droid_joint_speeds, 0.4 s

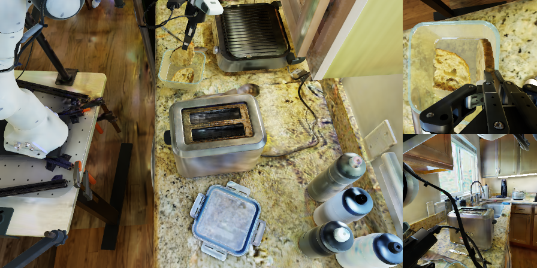R joints 25 35 12 -88 -9 97 45, 486 325 86, -31 -27 -91, 5 95 -30, 8. Camera 578 -461 883, -2 46 -89, 100 3 -1

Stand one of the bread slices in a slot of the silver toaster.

[0.01, 0.00, -0.01, -0.01, 0.00, 0.00, 0.00, 0.91]
